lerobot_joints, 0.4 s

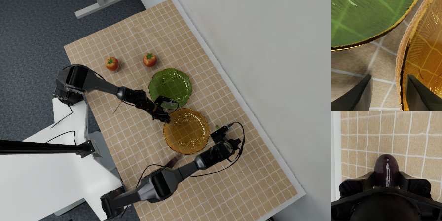R joints -1 142 -128 -8 54 -91, 593 -341 74, 43 -14 -89, -90 -8 -42, 43. L joints -38 125 -84 -33 21 -43, 388 -65 29, 30 -48 -82, 44 -69 57, 36. Camera 312 -214 942, 11 21 -97, 88 -47 0
{"right_j1.pos": -1.2, "right_j2.pos": 141.6, "right_j3.pos": -127.8, "right_j4.pos": -7.9, "right_j5.pos": 54.4, "right_j6.pos": -90.9, "right_grip.pos": 42, "left_j1.pos": -37.5, "left_j2.pos": 125.0, "left_j3.pos": -83.6, "left_j4.pos": -32.9, "left_j5.pos": 21.3, "left_j6.pos": -43.5, "left_grip.pos": 35}

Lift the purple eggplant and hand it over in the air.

{"right_j1.pos": 1.9, "right_j2.pos": 136.7, "right_j3.pos": -128.9, "right_j4.pos": -4.9, "right_j5.pos": 57.1, "right_j6.pos": -93.4, "right_grip.pos": 36, "left_j1.pos": -37.0, "left_j2.pos": 120.4, "left_j3.pos": -81.3, "left_j4.pos": -30.7, "left_j5.pos": 23.7, "left_j6.pos": -45.4, "left_grip.pos": 36}
